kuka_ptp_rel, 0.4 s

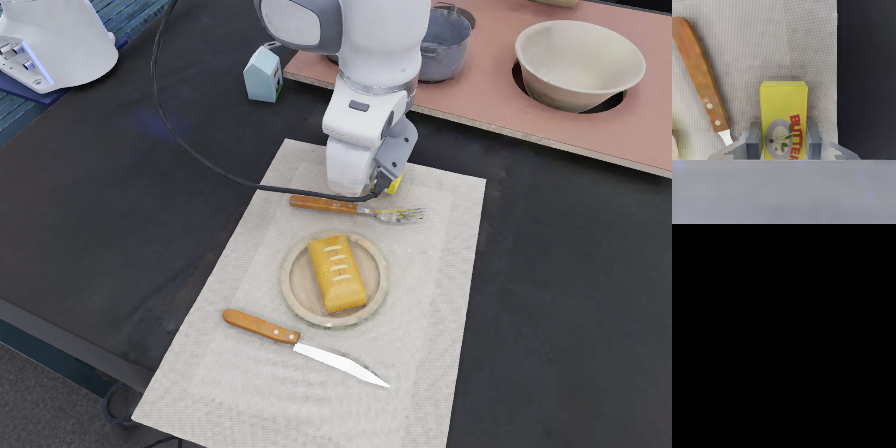R joints -5 37 -1 -114 0 151 39, 597 -57 29, -1 0 -100, 0 100 0, 34. Camera 727 -454 481, -25 53 -81, 92 40 -2

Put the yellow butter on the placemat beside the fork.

PTP_REL {A1 0.00, A2 1.21, A3 0.06, A4 0.39, A5 -0.05, A6 0.82, A7 0.00}
GRIP(18.0)
